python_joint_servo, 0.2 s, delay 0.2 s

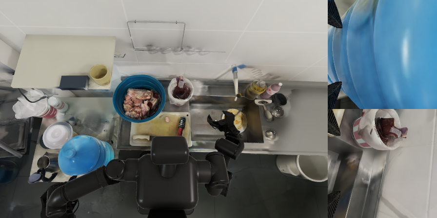R joints 20 -8 -27 -154 17 71 58, 375 -327 369, 78 23 -58, 29 -96 1, 95. L joints 93 65 -19 -76 84 -75 -19, -46 575 211, 71 -1 -70, -1 -100 0, 93. Camera 41 12 1506, 29 1 -96, 1 -100 0
right.servo_j([0.340, -0.141, -0.464, -2.691, 0.301, 1.246, 1.017])
right.gripper.move(0.095)
left.servo_j([1.622, 1.129, -0.326, -1.323, 1.466, -1.313, -0.328])
left.gripper.move(0.093)

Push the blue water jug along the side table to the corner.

left.servo_j([1.676, 1.221, -0.295, -1.393, 1.464, -1.329, -0.238])
left.gripper.move(0.091)
